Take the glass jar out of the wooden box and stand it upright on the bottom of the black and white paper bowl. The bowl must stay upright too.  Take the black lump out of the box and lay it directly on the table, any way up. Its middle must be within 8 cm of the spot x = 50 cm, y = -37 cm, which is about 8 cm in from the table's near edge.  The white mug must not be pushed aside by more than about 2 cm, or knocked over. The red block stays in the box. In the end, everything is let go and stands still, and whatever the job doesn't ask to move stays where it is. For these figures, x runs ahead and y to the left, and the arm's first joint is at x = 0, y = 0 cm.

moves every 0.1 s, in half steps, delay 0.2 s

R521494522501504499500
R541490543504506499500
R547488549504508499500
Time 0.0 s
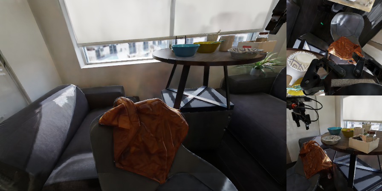C528 R613510369477597501422482440085e655436251

R561486564506508497500
R568484571506508494500
R574482578506508494500
R558486564506506494500
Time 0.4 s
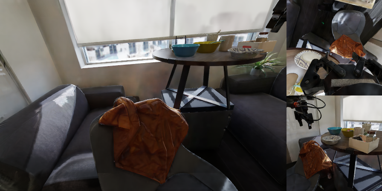C528 R619508375476597504419483443085e655435254

R561486567504506493500
R563486569504508493500
R573482577507508493500
R561486564506506494500
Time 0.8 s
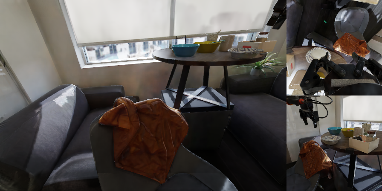C528 R627506383477597507417484447085e653433259

R565488565506506494500
R565486568504506493500
R573484577506508494500
R558486564506506494500
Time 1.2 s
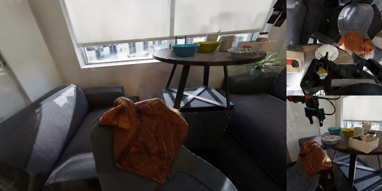C528 R636504393479597511414487451085e651431265

R559488565506506494500
R559488571504508496500
R566486578506508497500
R554488565504506499500
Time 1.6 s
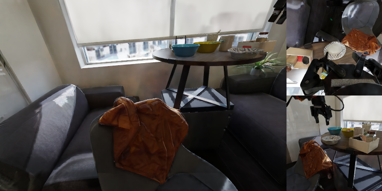C528 R644503400482597513412490454085e649430271

R554490568504506499500
R556490574506508497500
R563490581507508499500
R552492566506506500500
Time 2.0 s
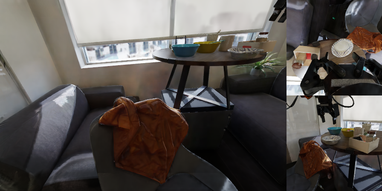C528 R653501409484597517410492458085e646430279

R555494569504506499500
R559494574506508497500
R566492581509508497500
R554494568506506497500
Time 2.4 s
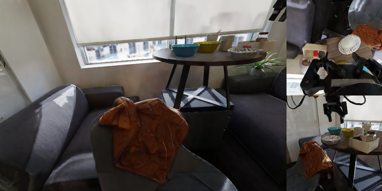C528 R660501417485597519408493461085e644430286

R556496568506506497500
R559498574506508497500
R567496582506508497500
R556498568506506497500
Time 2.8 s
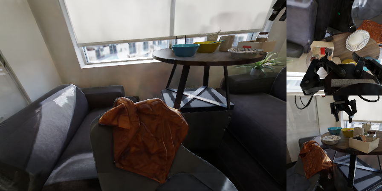C528 R668500425487597522406495465085e641431295

R558500569504506496500
R559502574504506496500
R562500576506508497500
R554500565504506499500
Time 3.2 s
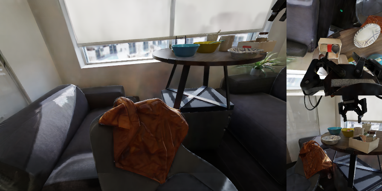C528 R676500434489596525405497470085e638434305

R550502558503504497500
R541502552501502499500
R534498545501502499500
R530498540
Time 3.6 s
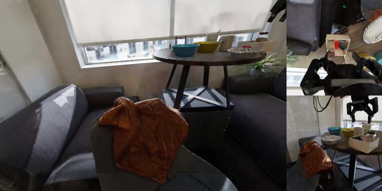C528 R684501443492596528403499474085e637438315

R525498535501500501500
R519498529
R516498523501500501500
R514498523
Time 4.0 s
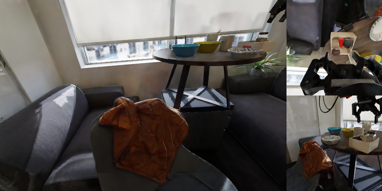C528 R688502447493595529403500476085e637441320

R512496522
R511496523
R508498517
R502498514
